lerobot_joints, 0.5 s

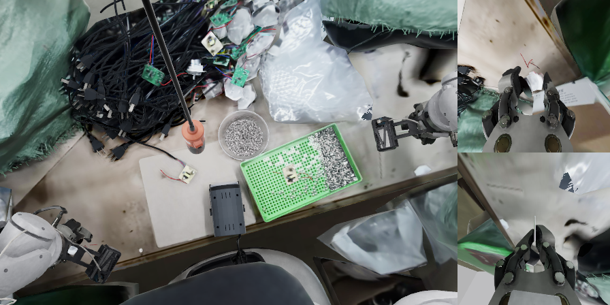R joints 39 -10 -67 -92 -60 -50 22, 309 -504 69, 0 0 -100, 99 -12 0, 2. L joints -35 -46 72 -120 73 -30 -14, 275 287 86, 0 0 -100, -71 71 0, 41. Camera 217 -43 1054, 16 -5 -99, -28 -96 0
{"right_j1.pos": 39.0, "right_j2.pos": -10.4, "right_j3.pos": -66.5, "right_j4.pos": -92.4, "right_j5.pos": -60.4, "right_j6.pos": -49.6, "right_j7.pos": 22.0, "right_grip.pos": 2, "left_j1.pos": -35.4, "left_j2.pos": -46.3, "left_j3.pos": 72.4, "left_j4.pos": -119.8, "left_j5.pos": 73.3, "left_j6.pos": -30.2, "left_j7.pos": -14.0, "left_grip.pos": 34}

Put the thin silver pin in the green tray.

{"right_j1.pos": 39.6, "right_j2.pos": -10.8, "right_j3.pos": -67.0, "right_j4.pos": -95.7, "right_j5.pos": -50.2, "right_j6.pos": -45.6, "right_j7.pos": 31.0, "right_grip.pos": 0, "left_j1.pos": -35.5, "left_j2.pos": -46.3, "left_j3.pos": 72.4, "left_j4.pos": -119.8, "left_j5.pos": 73.2, "left_j6.pos": -30.2, "left_j7.pos": -14.0, "left_grip.pos": 29}
